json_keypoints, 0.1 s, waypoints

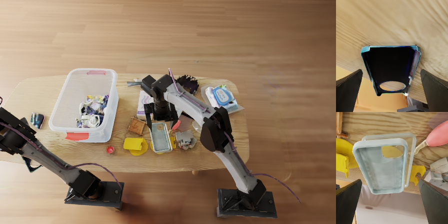R 274 61 85, -5 10 -99, 25 -96 -11, 87. L 175 685 27, -1 -3 -100, 71 -71 1, 87. Camera -137 3 865, 54 3 -84, 6 -100 0
{"right": {"points": [279.6, 48.2, 204.7, 260.6, 112.0, 91.5, 287.0, 9.3, 79.5]}, "left": {"points": [176.2, 688.2, 147.0, 212.9, 647.1, 27.7, 137.1, 722.7, 26.3]}}

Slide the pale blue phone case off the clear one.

{"right": {"points": [276.9, 50.3, 209.8, 257.1, 116.7, 98.2, 283.4, 14.0, 83.7]}, "left": {"points": [175.7, 687.9, 150.8, 213.0, 647.5, 31.5, 137.3, 723.2, 30.2]}}
